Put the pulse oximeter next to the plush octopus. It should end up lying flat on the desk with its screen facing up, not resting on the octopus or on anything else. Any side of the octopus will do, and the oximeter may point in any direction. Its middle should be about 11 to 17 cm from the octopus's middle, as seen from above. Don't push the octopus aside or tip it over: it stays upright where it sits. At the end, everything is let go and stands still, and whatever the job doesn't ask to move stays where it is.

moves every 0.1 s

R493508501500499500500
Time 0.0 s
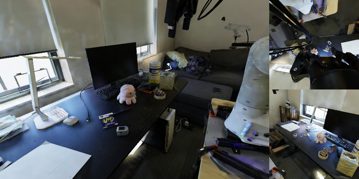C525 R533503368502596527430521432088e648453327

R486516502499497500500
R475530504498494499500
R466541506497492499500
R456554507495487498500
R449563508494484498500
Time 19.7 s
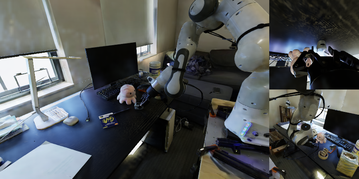C525 R498617438436577507489500401066e588481426

R517463496498500484500
R523450495497500476509
R528439495497500471509
R531441496498501471520
R533447496499501473513
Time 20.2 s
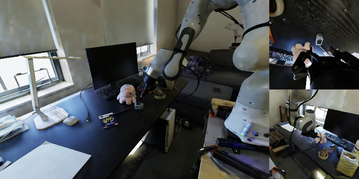C525 R501599438457590503490499400082e594461413

R529467495500501481511
R520485494499501488500
R512497493498501494500
R506503492497501497500
R502503493497501499500
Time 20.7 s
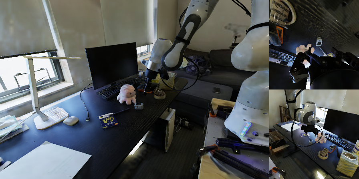C525 R507593438469595505490502401088e598452403

R500501494497501499500
R499500496
R498500498
hold
hold
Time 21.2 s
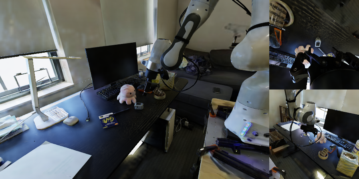C525 R508593436470595503488499401088e598452403

hold
hold
hold
hold
hold
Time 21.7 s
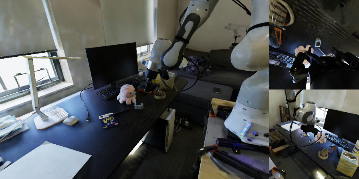C525 R508593437470595503489499401088e598452403

hold
hold
hold
hold
hold
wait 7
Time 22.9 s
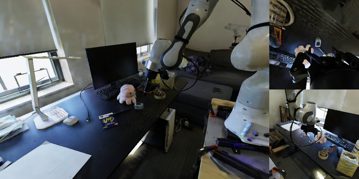C525 R507594437469595502489499401088e598452403

done
